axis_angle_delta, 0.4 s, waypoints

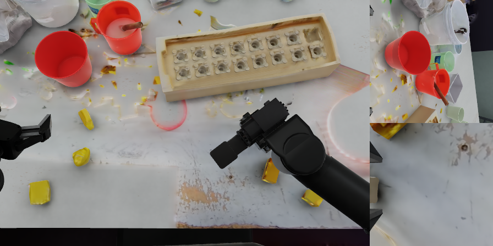R 346 -188 28, 10 -14 -99, 81 59 0, 62. L 363 334 207, 80 -19 -57, -25 -97 -4, 107. Camera 155 -5 857, 26 1 -97, 0 -100 -1

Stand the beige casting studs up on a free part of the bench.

right position: 0.9 -0.9 0.8; rotation: 0.82 0.57 -0.04 16.2; gripper: 6.3
